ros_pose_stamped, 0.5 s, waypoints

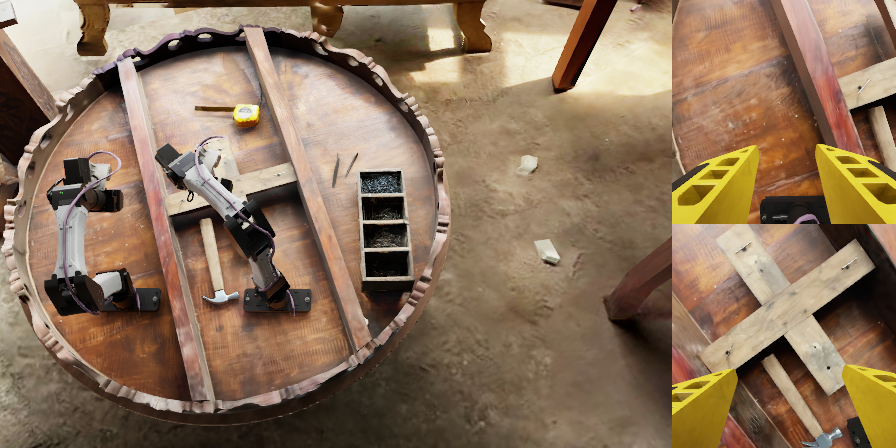R 278 -32 209, 39 -13 -91, -27 -96 2, 93. L 224 249 221, 45 0 -89, -1 -100 0, 50. Camera -576 -398 1670, 45 0 -89, 0 -100 0
right_pose: {position: {x: 0.2779, y: -0.0320, z: 0.2094}, orientation: {x: 0.969, y: -0.130, z: 0.209, w: 0.039}}
right_gripper: {position: 0.0932}
left_pose: {position: {x: 0.2235, y: 0.2494, z: 0.2207}, orientation: {x: 0.973, y: -0.004, z: 0.232, w: 0.000}}
left_gripper: {position: 0.0495}

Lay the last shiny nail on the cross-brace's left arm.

right_pose: {position: {x: 0.2767, y: -0.0347, z: 0.2186}, orientation: {x: 0.967, y: -0.125, z: 0.218, w: 0.034}}
right_gripper: {position: 0.0944}
left_pose: {position: {x: 0.2231, y: 0.2495, z: 0.2217}, orientation: {x: 0.972, y: 0.003, z: 0.234, w: 0.000}}
left_gripper: {position: 0.0496}
